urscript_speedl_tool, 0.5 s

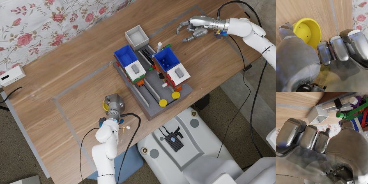R 220 1023 543, -63 67 -40, 54 0 -84, 35, tips -63 -139 237, -60 -183 237, -29 -143 139, -8 -143 134, 11 -149 126. L -149 1147 221, -66 70 28, 38 -2 93, 75, tips -74 126 221, -77 218 222, -33 153 124, -12 156 120, 8 161 112. Camera 1205, 0 97 24, 100 0 0

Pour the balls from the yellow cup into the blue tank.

speedl(in_tool([0.000, 0.000, 0.000, 0.00, 0.00, 0.00]), a=5) # right
rq_move(155) # right
set_thumb([0.000, 0.000, 0.000]) # right
set_index([0.000, 0.000, 0.000]) # right
set_middle([0.000, 0.000, 0.000]) # right
set_ring([0.000, 0.000, 0.000]) # right
set_little([0.000, 0.000, 0.000]) # right
speedl(in_tool([-0.018, -0.001, 0.017, 0.00, -0.01, 0.00]), a=5) # left
rq_move(167) # left
set_thumb([0.000, 0.000, 0.000]) # left
set_index([0.000, 0.000, 0.000]) # left
set_middle([0.000, 0.000, 0.000]) # left
set_ring([0.000, 0.000, 0.000]) # left
set_little([0.000, 0.000, 0.000]) # left
